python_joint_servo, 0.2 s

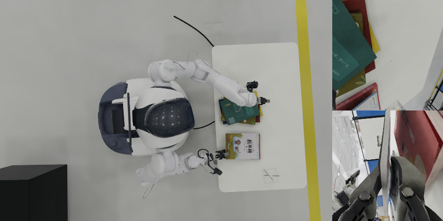R joints -124 -63 86 -112 20 -6 -6, 413 -245 63, 98 14 -12, -13 0 -99, 5. L joints 45 -84 -48 -70 -82 50 61, 615 85 118, 59 -1 -81, 81 -2 59, 125. Camera 2 -28 2010, 1 4 -100, 100 -3 1
right.servo_j([-2.170, -1.106, 1.492, -1.958, 0.342, -0.107, -0.105])
right.gripper.move(0.005)
left.servo_j([0.779, -1.474, -0.831, -1.213, -1.437, 0.881, 1.056])
left.gripper.move(0.125)

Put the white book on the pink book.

right.servo_j([-2.167, -1.107, 1.489, -1.946, 0.340, -0.118, -0.104])
right.gripper.move(0.000)
left.servo_j([0.775, -1.478, -0.829, -1.195, -1.424, 0.861, 1.046])
left.gripper.move(0.126)
